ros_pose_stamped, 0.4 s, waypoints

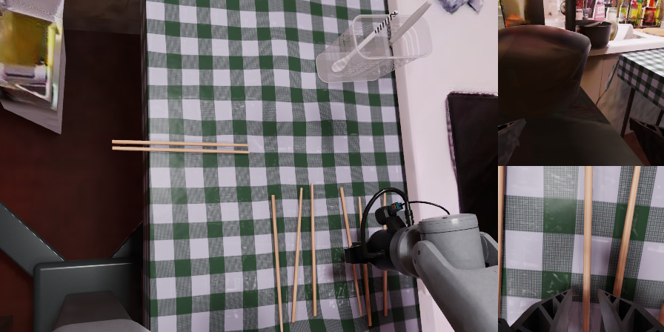R 114 -468 31, 0 0 -100, 7 -100 0, 19. L 244 398 178, 88 -37 -30, -38 -92 3, 83. Camera 150 14 857, 14 -32 -94, -6 -95 31
right_pose: {position: {x: 0.1135, y: -0.4676, z: 0.0307}, orientation: {x: 0.999, y: 0.038, z: -0.001, w: 0.000}}
right_gripper: {position: 0.0190}
left_pose: {position: {x: 0.2443, y: 0.3976, z: 0.1782}, orientation: {x: 0.794, y: -0.147, z: 0.576, w: 0.127}}
left_gripper: {position: 0.0826}

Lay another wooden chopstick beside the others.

right_pose: {position: {x: 0.1147, y: -0.4695, z: 0.0163}, orientation: {x: 0.999, y: 0.039, z: -0.002, w: 0.002}}
right_gripper: {position: 0.0202}
